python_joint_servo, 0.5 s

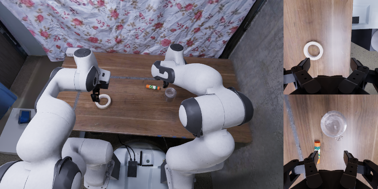R joints 4 1 7 -133 5 135 58, 501 -137 189, 1 6 -100, -100 7 -1, 54. L joints -1 -41 1 -154 0 113 46, 324 250 292, -2 -1 -100, -100 2 2, 85. Camera -147 -16 1124, 50 3 -86, 6 -100 1
right.servo_j([0.078, 0.011, 0.128, -2.328, 0.080, 2.364, 1.004])
right.gripper.move(0.054)
left.servo_j([-0.010, -0.710, 0.018, -2.695, 0.000, 1.967, 0.804])
left.gripper.move(0.085)

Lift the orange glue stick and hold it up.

right.servo_j([0.120, 0.366, 0.140, -2.080, 0.059, 2.476, 1.109])
